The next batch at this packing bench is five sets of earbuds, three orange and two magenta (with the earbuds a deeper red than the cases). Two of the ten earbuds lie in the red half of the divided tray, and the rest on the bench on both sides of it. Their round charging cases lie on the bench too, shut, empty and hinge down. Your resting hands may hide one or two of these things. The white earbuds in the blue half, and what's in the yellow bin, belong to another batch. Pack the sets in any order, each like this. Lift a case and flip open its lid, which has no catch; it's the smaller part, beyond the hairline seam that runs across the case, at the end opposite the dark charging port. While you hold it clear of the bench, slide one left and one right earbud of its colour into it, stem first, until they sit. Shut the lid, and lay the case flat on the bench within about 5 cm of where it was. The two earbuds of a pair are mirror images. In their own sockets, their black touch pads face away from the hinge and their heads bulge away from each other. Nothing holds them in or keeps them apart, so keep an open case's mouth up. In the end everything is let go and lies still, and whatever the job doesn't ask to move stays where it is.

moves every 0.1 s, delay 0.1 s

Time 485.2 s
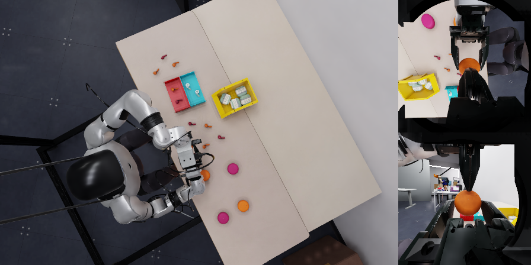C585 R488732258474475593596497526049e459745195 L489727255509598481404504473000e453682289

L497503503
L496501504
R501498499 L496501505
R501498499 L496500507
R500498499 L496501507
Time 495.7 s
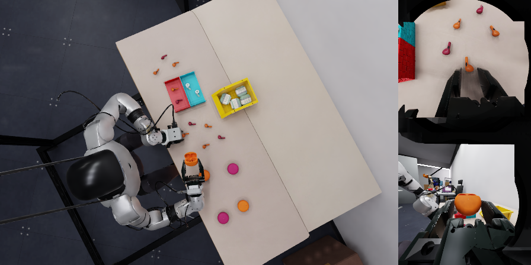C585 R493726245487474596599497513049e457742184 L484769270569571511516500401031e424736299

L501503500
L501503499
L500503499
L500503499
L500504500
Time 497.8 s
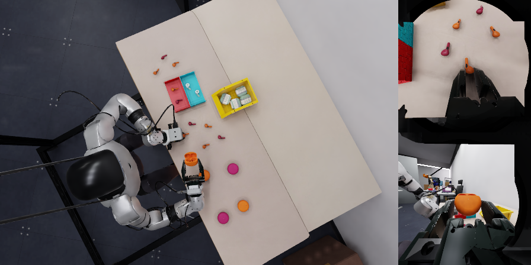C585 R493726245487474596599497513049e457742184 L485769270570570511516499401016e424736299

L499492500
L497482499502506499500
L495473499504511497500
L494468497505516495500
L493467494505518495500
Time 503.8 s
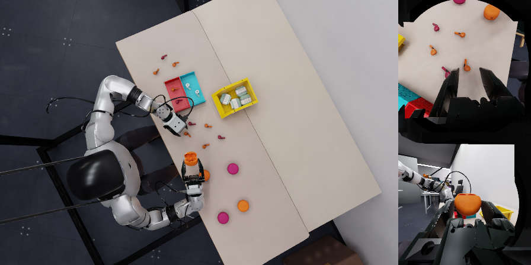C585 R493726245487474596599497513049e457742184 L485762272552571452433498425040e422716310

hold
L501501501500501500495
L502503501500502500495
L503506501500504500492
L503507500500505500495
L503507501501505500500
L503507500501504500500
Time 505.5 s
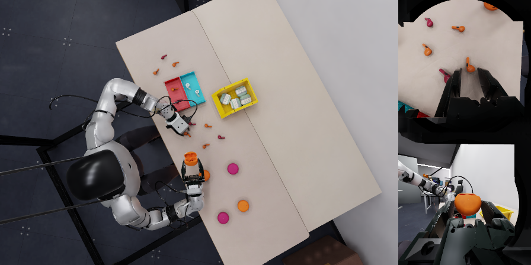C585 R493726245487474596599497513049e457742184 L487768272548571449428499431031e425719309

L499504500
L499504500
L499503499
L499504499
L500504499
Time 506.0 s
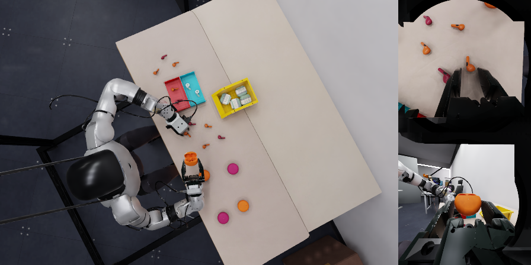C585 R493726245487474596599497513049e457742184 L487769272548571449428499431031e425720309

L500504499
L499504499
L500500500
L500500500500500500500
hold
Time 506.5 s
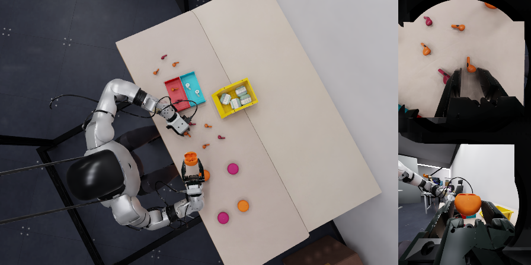C585 R493726245487474596599497513049e457742184 L487769272548571449428499431031e425720309

hold
hold
L500500500500500500495
L500500500500500500495
L500500500500500500490
L500500500500500500490
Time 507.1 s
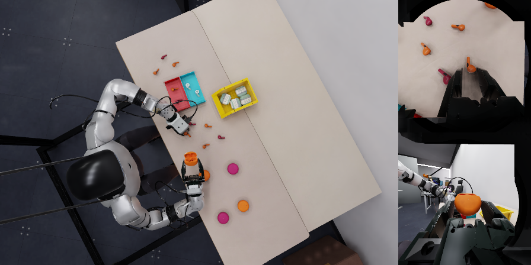C585 R493726245487474596599497513049e457742184 L487769272548571449428499431025e425720309

L500500500500500500490
L500500500500500500491
L499500500500500500492
L500500500500500500493
L500500500500500500495
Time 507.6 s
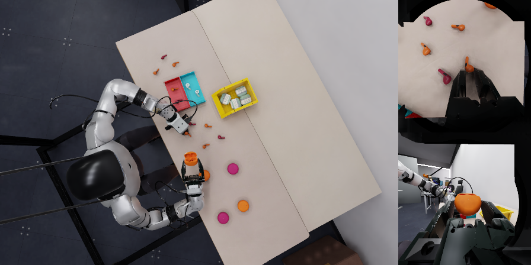C585 R493726245487474596599497513049e457742184 L487769272548571449428499431016e425720309

L500496500500500500505
L500492500
L497478503504503502500
L495465505507505503500
L494471503505504503500
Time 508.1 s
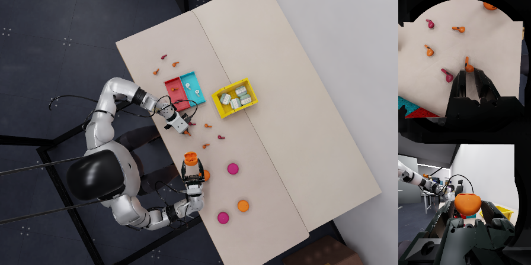C585 R493726245487474596599497513049e457742184 L487765273547573451427502432016e425717309

L493472498505505504500
L495467496508506504500
L497467498509506504500
R500501501 L495469496509506506500
R499501503 L496466496510506506500
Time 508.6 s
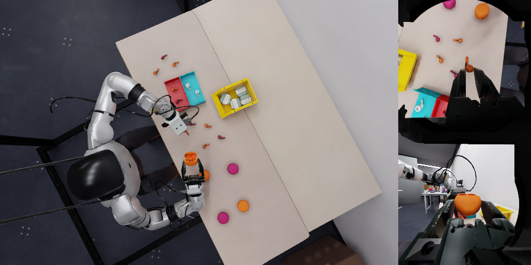C585 R493726245487474596599497513049e457742184 L485750273539581456420506440016e429706310

R499502503 L497470495508505505500
R497505507500498500490 L496471498509505506500
R496506511500496500490 L496467500510506507500
R497507509499497500490 L497474501509505505500
R495509513498496500490 L497478506510504506500
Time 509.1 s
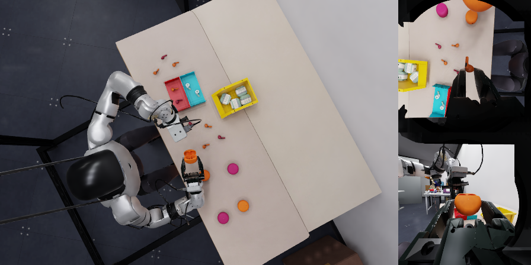C585 R492727247485473595599497515049e457743186 L484735270529589465413509451016e436695307

R493511517499495500490 L496476506512506506500
R493513520499495500490 L500475503514507506500
R493514519498495500490 L501482500514506507500
R494512516498495500490 L503488497512505506500
R494510513499496500490 L504490495511505505500
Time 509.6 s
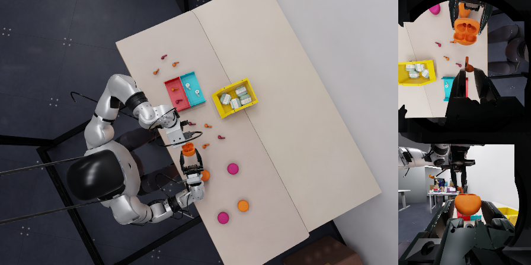C585 R490730254479474594598496521049e459744191 L483724269518596479407509465016e440683301

R496507509499497501490 L505494493510504504500
R496505506 L506496493509503503500
R497504504 L505498497506501502500
R498503503 L506498497505500501500
R499503502e503498497 L506499497504500500500
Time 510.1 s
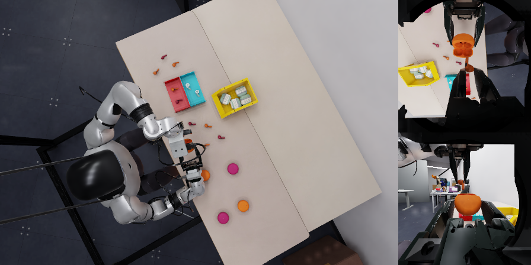C585 R489732257476474594597497524049e460745193 L483723265510599490404507474016e446678294

R499502502e504497496 L506499496504501500500
R499501501 L505500497504500500500
L505501496504501500500
L505501499503500499500
L505500500
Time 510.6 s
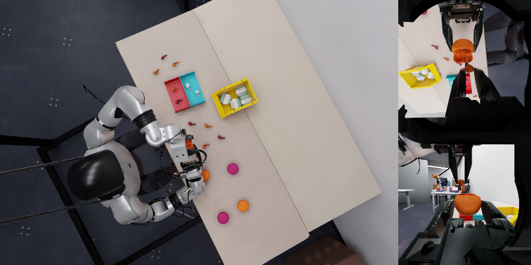C585 R489733257476474594597497525049e460744192 L484724262507600495403506478016e448677290

L505499501502499499500
L504499501e499494495
L504498502e498494496
L502499501
L502499502
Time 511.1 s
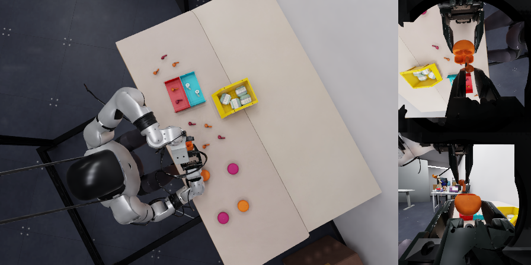C585 R488733258475474594597497525049e460744192 L485724262507600497402507479016e448676288

L503498502
L503498502
L503498502
L503498502
L503498501
L502498501
L503498502
L502498501
L502498501
L503498502
L503498501
L503498501
L502498502
L502498502
L502498502
L503498502
L503498501
L502498501
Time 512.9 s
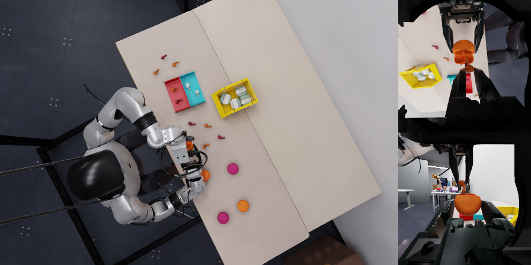C585 R488733258475475594597497525049e460744192 L485724262507600497402506479016e449676288

L502498501
L502498501
L502498501
L503500500
L504502499
L505504497
L504505497
L503504497
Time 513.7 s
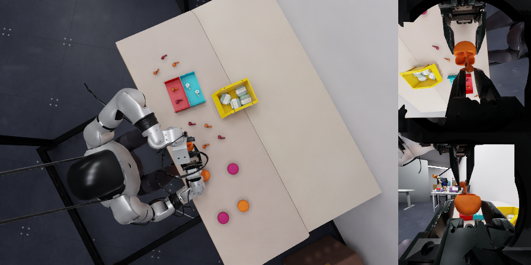C585 R488733258475475594597497525049e460744192 L485725261507600497402507479016e449676288

L503503496
L503502495
L503500495
L503499496
L503498496
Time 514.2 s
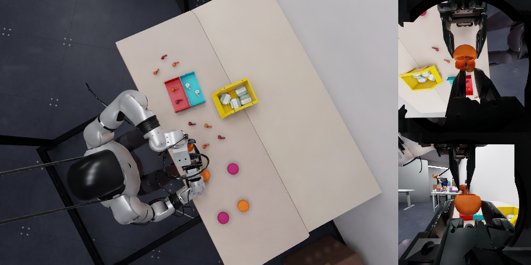C585 R488733258475475594597497525049e460744192 L486727260507600497402507479016e451677287

L502498497
L502499498
L502498499
L502498499
L502499499
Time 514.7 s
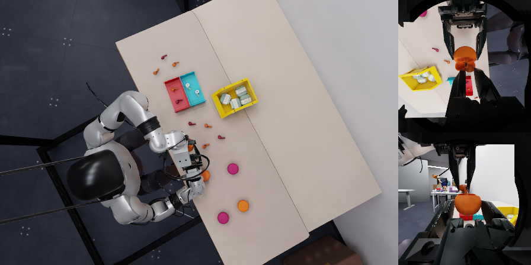C585 R488733258475474594597497525049e460744192 L486727259507600497403507479016e451677286

L502499499
L502498499
L502498499
L502499499
L502499499
L502498499
L502498499
L502499500
L502499500
L502498499
L502498499
L502499500
L502499500
L502499499
L502498499
L502498500
L501499500
L502499500
L502499500
L502498500
L502498499
L501499499
L502499499
L502499499
L502500498
L502501498
L502502498499499499500
L502503498
L502504497497499499500
L502505497495499498500
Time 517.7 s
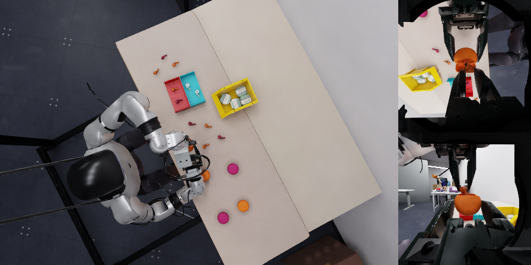C585 R488733258475474594597497525049e460744192 L487728258508600497403507478016e452678286

L501504497495500498500
L501503497495499498500
L501502497496500499500
L501501498497499499500
hold
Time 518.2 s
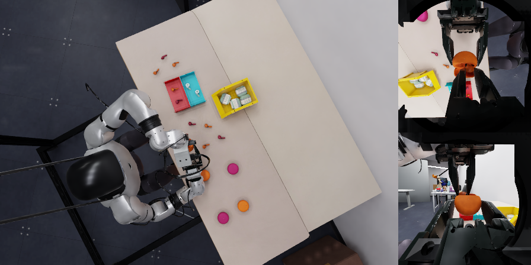C585 R488733258475475594597497525049e460744192 L487731257509599490403507477016e452681288

hold
hold
hold
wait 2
L500500500500500500514
hold
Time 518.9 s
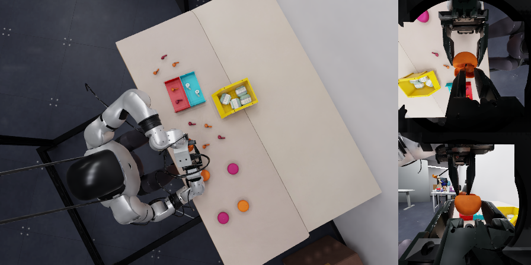C585 R488733258475475594597497525049e460744192 L487730257510599490403507477018e452682289

hold
L500500500500500500492
L500500500500500500490
L500500500500500500494
hold
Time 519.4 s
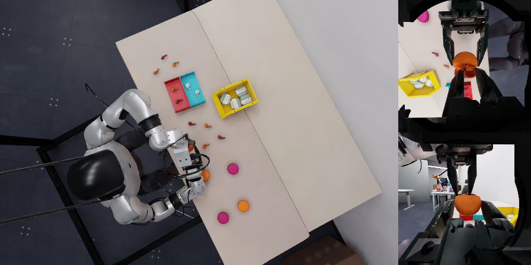C585 R488733258475475594597497525049e460744192 L487730257510599490403507477020e452682289

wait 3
L500498501
L499495503
L498491508499497498500
L497487512498494497500
L495490515496489495521
L495494516494485494521
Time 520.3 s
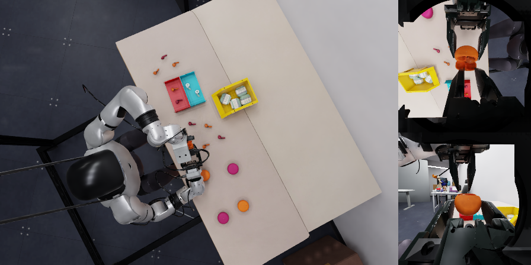C585 R488733258475475594597497525049e460744192 L486727261513598488405509470024e449681292

R500499499 L493503519493483493512
R500499498 L493508521493482493500
R501498497 L493510521493482492500
R501497496500501500490 L495510521493482491500e483522520
R501497495 L500512516493482491500
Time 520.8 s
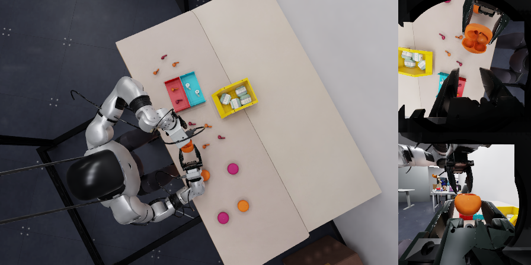C585 R489733257476475594597497525049e460744192 L484731271528595484419514442040e444690302

R501497495 L505514510492483492500
R502497496501502500490 L514517504491483492500
R502497495 L520517502492482491500
R502496495 L524519500492481491500e496509503
R502496495 L524522500491481492500e498511502
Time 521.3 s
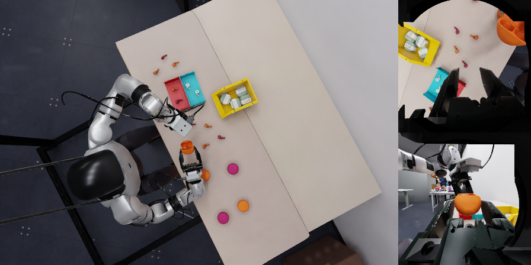C585 R489732255477475594597497523049e460744190 L489738277545588485442516420040e439701307

R501496495500501500490 L523524501491481492500
R501497495 L524524501491481492500
R501497495500502500490 L524521500492482492500
R502497495 L524519502493482492500
R502497495 L521517502494483492500
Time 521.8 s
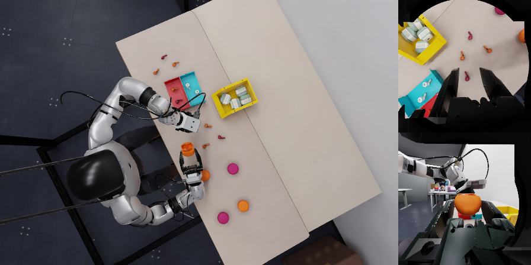C585 R490731254478475594598497521049e460743189 L499750279558581489469509405040e439709306

R502497495 L519516502495485492500e502528492
R501497496500501501490 L513509500497491494500e501522493
R501498497 L511505500497492494500
R501498497 L511502501497492494500
R502498497 L508505498497493495500
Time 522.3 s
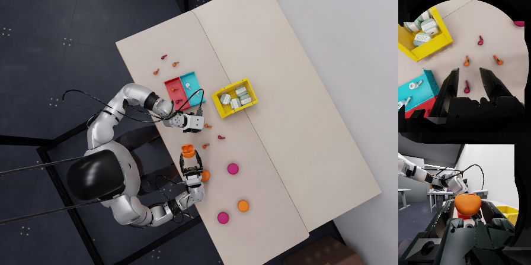C585 R490730252480475595598497520049e459743188 L504757280564576496489504401040e439718304

R501498498500501500490 L507504498498494495500
R501499498 L505504497498496496500
R501499498 L504503496498496496500
R501499498 L503501497499498497500e499511495
R501499498 L503502496498498497500e499512494
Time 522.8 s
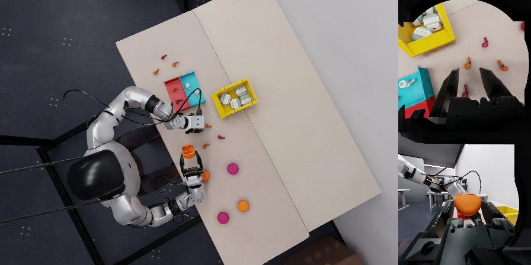C585 R490730252480475595598497520049e459743187 L506761281567574500499502400040e439723302

R500499498 L504502497498497497500
L504500498499498497500
L503499497499499497500
L502498497
L502498495
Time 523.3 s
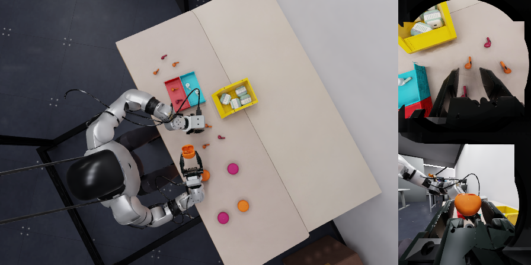C585 R490730252480475595598497520049e459743187 L506762281569573502503500400040e438726301

L502497495
L502497495
L501497495
L501497495
L501497495
L501497495
L501497495
L501497495
L501497495
L502497495
L501497495
L501498497
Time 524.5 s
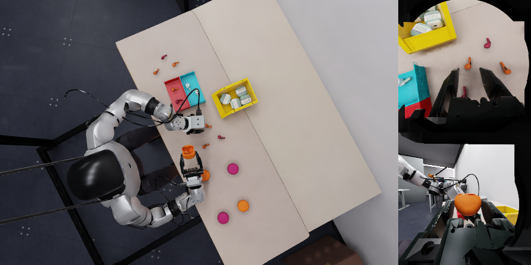C585 R490730251480475595598497519049e459743187 L507762281569572502503500400040e438726301

L501498497
L501499497
L501499497
L501499498
L501499498
L500499498
L500499498
L500499498
L500499498
L500499498
L500499498
L500499498
hold
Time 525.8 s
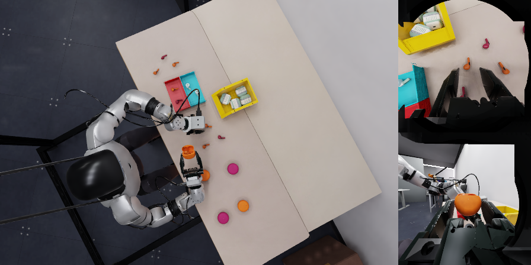C585 R490730251480475595598497519049e459743187 L507762280570572502503500400040e438726301

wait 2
L501501500500499500495
L502502501500499500495
L502505502500499500492
L503507504500499500495
L502506503
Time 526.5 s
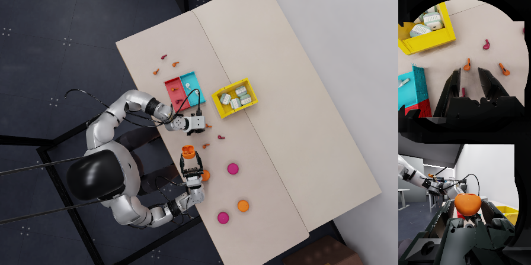C585 R490730251480475595598497519049e459743187 L507762280570571502504499400032e438727300

L502508503
L502509503
L501507502
L501507501501499501500
L501509501
